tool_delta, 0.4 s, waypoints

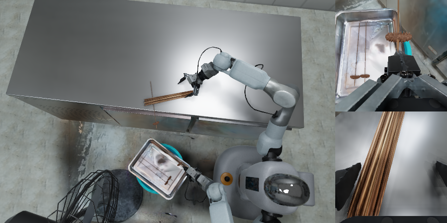R 77 1267 446, -70 64 -32, -42 0 91, 92. L 92 1483 8, -57 69 44, 64 3 77, 0. Camera 2072, 0 97 24, 100 0 0

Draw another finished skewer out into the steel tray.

R500500500500500500500 L396435590503494491499
